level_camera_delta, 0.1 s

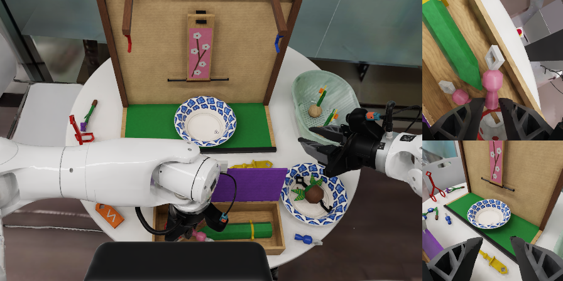R 242 595 399, -61 47 64, 72 0 69, 28. L 6 777 248, 13 99 -9, -44 -2 -90, 14. Camera 847, 5 84 54, 100 -6 0

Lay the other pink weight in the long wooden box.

R500500500500500500501 L497516499501499501486
